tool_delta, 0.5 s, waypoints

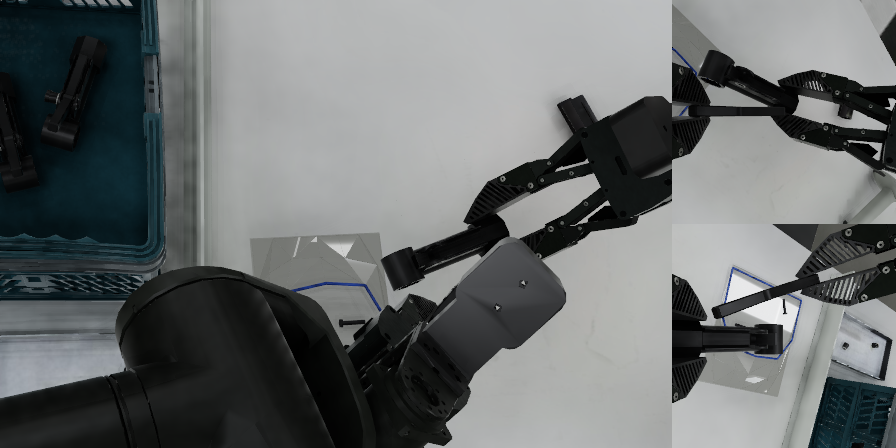R 313 702 210, -56 79 -24, -39 0 92, 30. L 240 665 121, 46 78 43, 71 -3 -71, 8. Camera 846, 23 93 28, 97 -24 0

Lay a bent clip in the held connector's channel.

R500500500500500500470 L521433501476516535492
